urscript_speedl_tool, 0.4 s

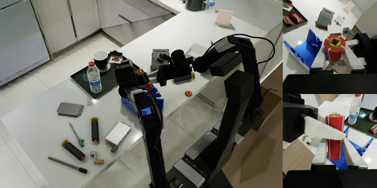R 16 887 866, -93 37 6, 12 16 98, 36. L 2 867 870, 37 37 85, 84 -54 -12, 36. Camera 1148, 0 75 66, 100 0 0

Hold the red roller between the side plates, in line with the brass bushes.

speedl(in_tool([-0.001, 0.000, 0.000, 0.01, 0.00, -0.01]), a=5) # right
rq_move(198) # right
speedl(in_tool([0.001, 0.000, 0.000, 0.00, 0.00, -0.01]), a=5) # left
rq_move(118) # left
